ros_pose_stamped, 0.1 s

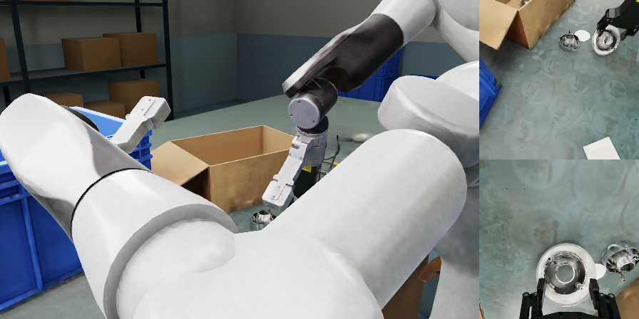R 335 18 86, 22 -21 -95, 94 32 15, 56. L 339 360 138, 27 -58 -77, -90 -43 0, 69. Camera -195 628 479, 73 -60 -33, -63 -77 0
right_pose: {position: {x: 0.3345, y: 0.0184, z: 0.0857}, orientation: {x: 0.583, y: 0.798, z: -0.020, w: 0.154}}
right_gripper: {position: 0.0555}
left_pose: {position: {x: 0.3392, y: 0.3596, z: 0.1376}, orientation: {x: 0.794, y: -0.504, z: 0.288, w: 0.181}}
left_gripper: {position: 0.0686}

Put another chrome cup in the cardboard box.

right_pose: {position: {x: 0.3354, y: 0.0157, z: 0.0722}, orientation: {x: 0.583, y: 0.798, z: -0.022, w: 0.151}}
right_gripper: {position: 0.0562}
left_pose: {position: {x: 0.3393, y: 0.3598, z: 0.1376}, orientation: {x: 0.794, y: -0.504, z: 0.287, w: 0.182}}
left_gripper: {position: 0.0694}
